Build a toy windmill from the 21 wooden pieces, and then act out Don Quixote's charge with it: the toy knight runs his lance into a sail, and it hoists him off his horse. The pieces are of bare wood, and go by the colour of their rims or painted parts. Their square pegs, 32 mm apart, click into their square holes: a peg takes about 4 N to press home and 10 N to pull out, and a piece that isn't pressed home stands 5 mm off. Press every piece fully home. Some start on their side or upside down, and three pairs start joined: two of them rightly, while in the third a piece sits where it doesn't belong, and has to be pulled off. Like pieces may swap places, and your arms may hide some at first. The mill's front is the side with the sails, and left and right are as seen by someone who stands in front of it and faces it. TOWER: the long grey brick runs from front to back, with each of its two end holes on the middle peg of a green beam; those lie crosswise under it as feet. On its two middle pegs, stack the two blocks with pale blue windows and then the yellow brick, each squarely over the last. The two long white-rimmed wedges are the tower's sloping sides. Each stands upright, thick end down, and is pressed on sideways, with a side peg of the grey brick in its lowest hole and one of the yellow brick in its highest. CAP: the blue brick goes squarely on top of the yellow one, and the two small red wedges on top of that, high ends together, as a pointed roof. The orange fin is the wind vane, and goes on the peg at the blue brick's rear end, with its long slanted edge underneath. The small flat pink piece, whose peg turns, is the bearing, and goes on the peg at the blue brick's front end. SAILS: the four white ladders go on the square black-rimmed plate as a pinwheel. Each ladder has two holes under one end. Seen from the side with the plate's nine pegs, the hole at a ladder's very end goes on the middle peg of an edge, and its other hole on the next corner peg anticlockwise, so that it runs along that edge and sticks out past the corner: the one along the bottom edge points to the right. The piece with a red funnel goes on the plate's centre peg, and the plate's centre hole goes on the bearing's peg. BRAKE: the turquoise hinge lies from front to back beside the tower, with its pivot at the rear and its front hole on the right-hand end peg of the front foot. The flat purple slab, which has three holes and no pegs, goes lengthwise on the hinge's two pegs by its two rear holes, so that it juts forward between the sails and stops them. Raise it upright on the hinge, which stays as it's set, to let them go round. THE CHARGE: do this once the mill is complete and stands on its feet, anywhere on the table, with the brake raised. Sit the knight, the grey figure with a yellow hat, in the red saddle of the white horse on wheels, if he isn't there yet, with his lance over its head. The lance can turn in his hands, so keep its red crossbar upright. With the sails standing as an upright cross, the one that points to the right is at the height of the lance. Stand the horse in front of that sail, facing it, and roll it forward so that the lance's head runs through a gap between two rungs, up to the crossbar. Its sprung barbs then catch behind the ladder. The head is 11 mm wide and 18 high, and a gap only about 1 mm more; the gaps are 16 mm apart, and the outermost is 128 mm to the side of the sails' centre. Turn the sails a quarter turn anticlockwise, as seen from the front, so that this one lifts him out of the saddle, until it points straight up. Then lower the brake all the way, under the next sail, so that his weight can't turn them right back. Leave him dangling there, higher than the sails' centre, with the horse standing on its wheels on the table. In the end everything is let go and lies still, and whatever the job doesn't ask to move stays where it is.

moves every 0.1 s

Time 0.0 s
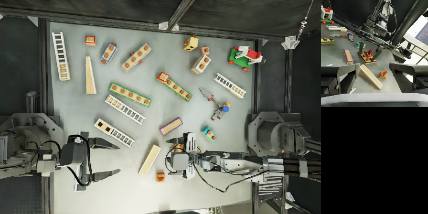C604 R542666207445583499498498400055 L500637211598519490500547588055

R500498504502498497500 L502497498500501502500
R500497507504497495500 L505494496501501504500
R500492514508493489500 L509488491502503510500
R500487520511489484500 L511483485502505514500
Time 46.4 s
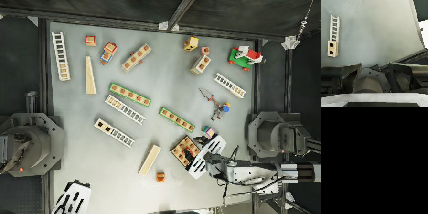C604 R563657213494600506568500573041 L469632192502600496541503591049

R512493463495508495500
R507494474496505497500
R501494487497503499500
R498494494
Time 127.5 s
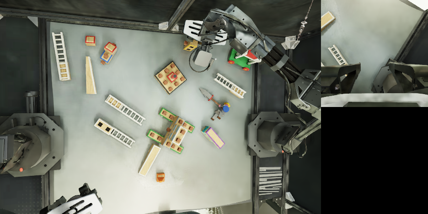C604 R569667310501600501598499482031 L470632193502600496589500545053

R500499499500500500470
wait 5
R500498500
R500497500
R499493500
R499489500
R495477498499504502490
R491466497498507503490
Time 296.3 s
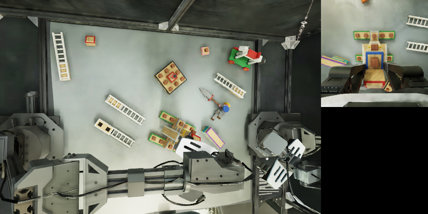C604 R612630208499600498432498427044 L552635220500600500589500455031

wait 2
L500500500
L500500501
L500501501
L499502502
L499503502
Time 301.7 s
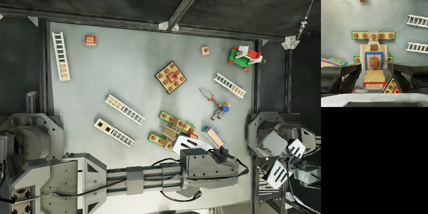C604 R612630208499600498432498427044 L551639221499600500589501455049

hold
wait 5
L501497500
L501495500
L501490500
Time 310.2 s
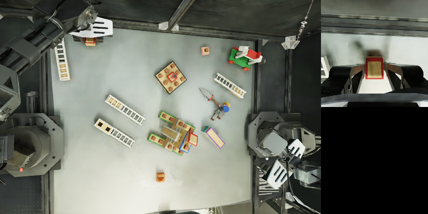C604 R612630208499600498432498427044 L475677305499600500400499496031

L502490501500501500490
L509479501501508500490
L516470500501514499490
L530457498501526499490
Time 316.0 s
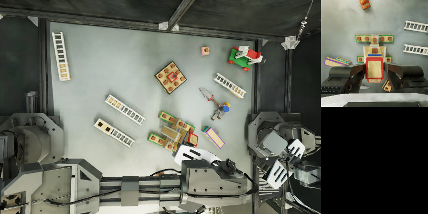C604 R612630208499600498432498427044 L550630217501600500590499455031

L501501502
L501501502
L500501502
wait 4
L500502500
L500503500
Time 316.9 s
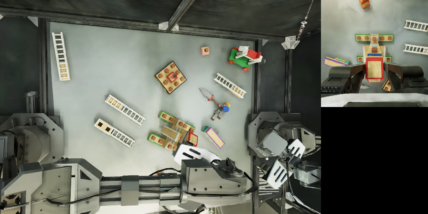C604 R612630208499600498432498427044 L550631218501600500590500456031

L500503500
L501503500
L500503499
L501504500500500501490
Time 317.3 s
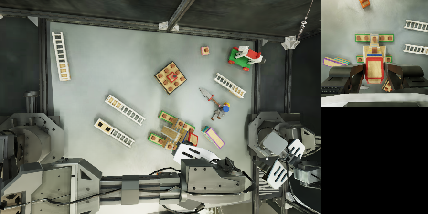C604 R612630208499600498432498427044 L550632218501600500590500456031

L500503501
L501502503
L501502500
L501502497
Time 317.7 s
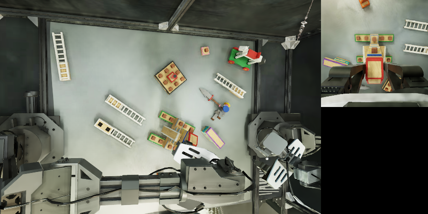C604 R612630208499600498432498427044 L550632218500600500589500455031

L501502496
L502503498
L503503501
L501503501
L499503500500499502490
L500504500
L501504499500499501490
L502506500
L502509500500500501490
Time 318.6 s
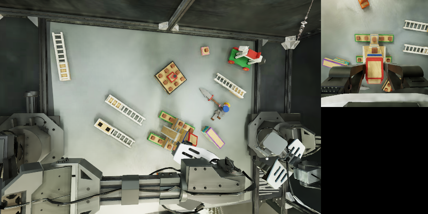C604 R612630208499600498432498427044 L550632218500600500589500455031

L501512500500500502490
L500512501
L500514500500499503490
L500516501500499504490
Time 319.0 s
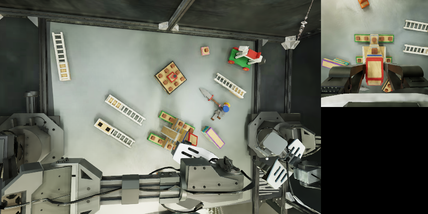C604 R612630208499600498432498427044 L550633218500600500589500455031

L499516501500499504490
L499518501500499504490
L498520501500499505490
L499522501500499505490
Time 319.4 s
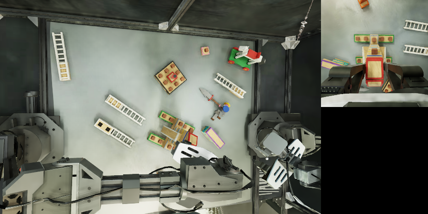C604 R612630208499600498432498427044 L550634218499600500589501455031

L498523502500499505490
L500500500500500500490
L500500500
L499503501
L499503501
L499503501500500501520
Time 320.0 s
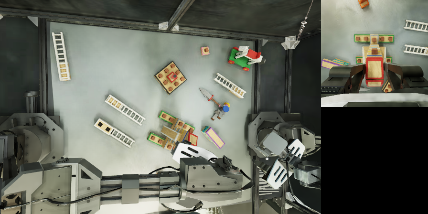C604 R612630208499600498432498427044 L550634218500600500589500455031

L500503501500500501520
L500503500500500501517
L500503500
L500503500
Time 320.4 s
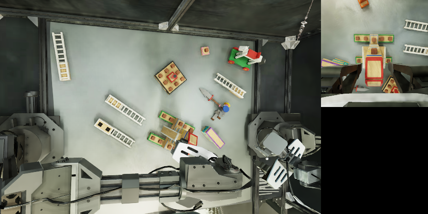C604 R612630208499600498432498427044 L550634218499600500589500455049

L500502499
L500502499
L500502499
L501501500
hold
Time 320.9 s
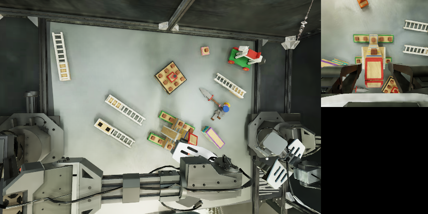C604 R612630208499600498432498427044 L550634218499600500589501455049

hold
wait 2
R497504503504502501500 L501497500
R495509506507504501500 L501495499
R489522510514507504510 L501491499
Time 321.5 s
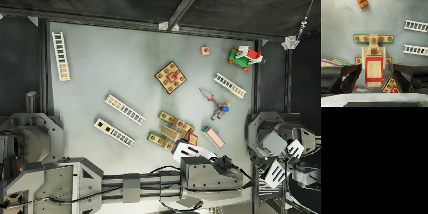C604 R610632210497600504429500430046 L550634218499600500589501455049

R485532513520509507510 L501487500
R478541512523506514506 L497482497
R474547511524503518500 L495477494500499499500
R475545506518497518500 L484470484500496499500
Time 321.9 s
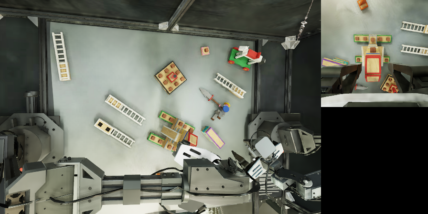C604 R603646213482594529422504438053 L548629218498600500590502457049

R480542501513493516500 L475464474500494498500
R487531500508494511500 L460460462499493497500
R492522499505494507500 L448464458499492498500
R497512500503496503500 L438472459498491498500
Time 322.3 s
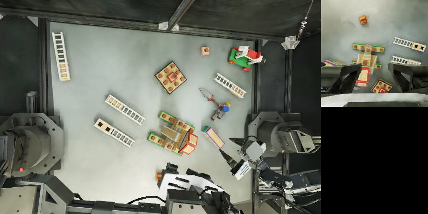C604 R598656212467588535426499433053 L535617206500600499594500467049

R500506502 L432479462498491499500
R501503502 L428490468498490499500
R502502503 L426499473499490499500
R502502502 L425510480499490500500
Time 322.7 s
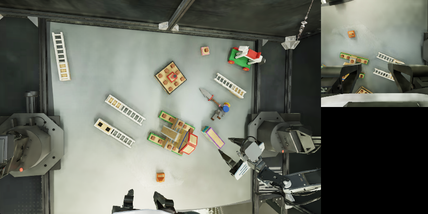C604 R597657212466587535427499432053 L510613195501600497598498481049

R502501502 L425518485498490500500
R501501502 L427529491498490501500
L430535495498490501500
L439539499499492501500
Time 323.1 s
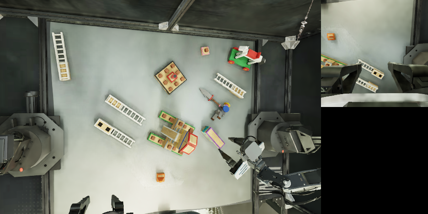C604 R597657212466587536427500432053 L488620193502600495600498493049

L447540502499493501500
L463533502500495502500
L474526502500497502500
L486517501
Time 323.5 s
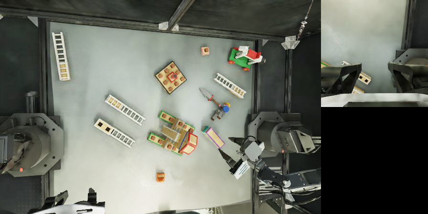C604 R598657212466587536427500432053 L473631194503600494600497501049

L494510499
L497507499
L499506499
L498505499
L498505499
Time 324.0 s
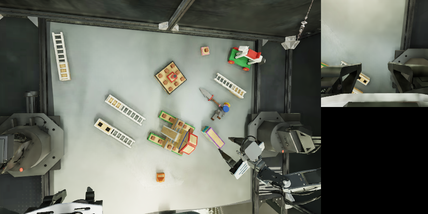C604 R598657212466587536427500432053 L472632194503600494600498501049

L499504499
L499503499
L500502499
hold
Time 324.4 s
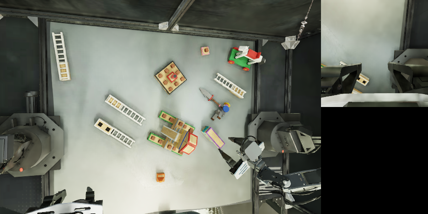C604 R598657212466587536427500432053 L471632193501600494600499501049

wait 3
R499502501
R499504502
R497508504
R495511506
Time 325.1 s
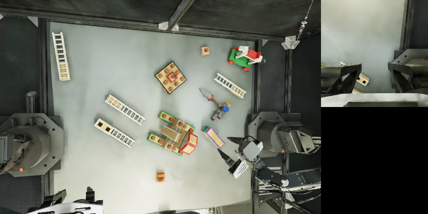C604 R597659212466587536428500431053 L471633193501600494600499501049

R494514508
R493516509
R494516508
R494515508
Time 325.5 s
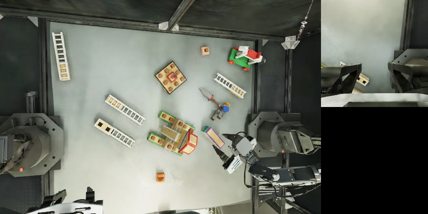C604 R595665215466587536427500431053 L471633193501600494600499501049

R495512507
R496510507
R498507505
R498504504
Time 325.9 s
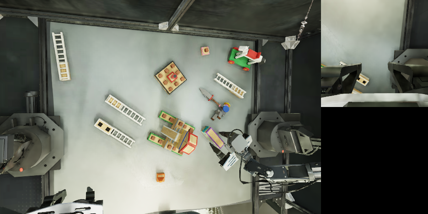C604 R594668216466587536428500431053 L471633193501600494600499501049

R500502503
R500501503
R500500502
R500500502
R500500502
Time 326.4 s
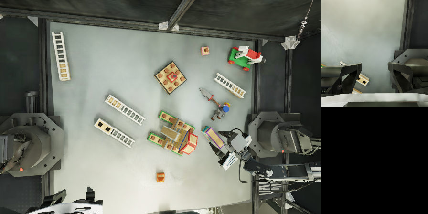C604 R593668216466587536427500431053 L471633193501600494600499501049

hold
hold
hold
hold
R500500500500501500460
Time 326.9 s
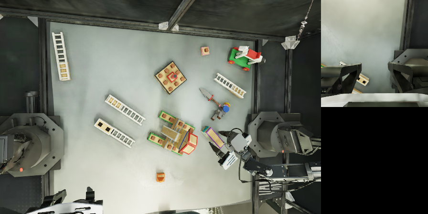C604 R593668217466587536427500432053 L471633193501600494600499501049

R500500500500501500460
R500500500500500500460
R500500500500500500470
R500500500500500500470
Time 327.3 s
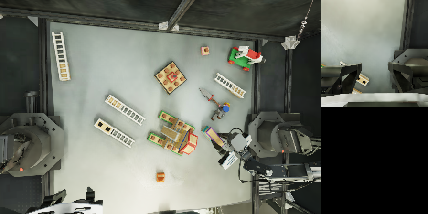C604 R594668217467587536427500432031 L471633193501600494600499501049

R500500500500500500470
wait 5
R500499500
R500497500
R499494500
R498490500
R492478500
R486467500501501502490
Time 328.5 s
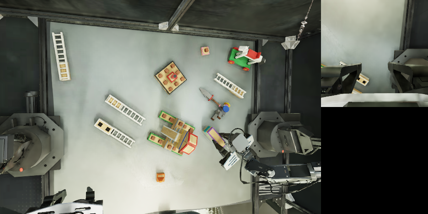C604 R593665217468587537427502432031 L471633193501600494600499501049

R477451499502501502490
R472441499502500500490
R469431498499497497490
R468426497497496494490
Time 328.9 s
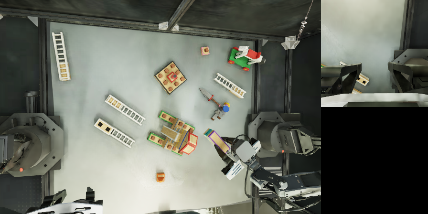C604 R585646217471588538429507430031 L471633193501600494600499501049

R467424495493490491490
R466426493490485489490
R464430493487476489490
R462433494484470490490
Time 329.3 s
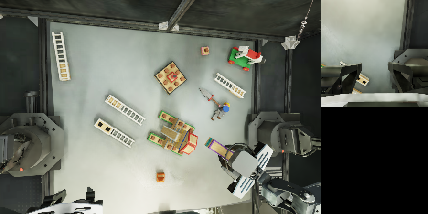C604 R574622215479595522449509414031 L471633193501600494600499501049

R458439497483462494490
R455444502483457498490
R453454509485451505490
R452462515486448510490
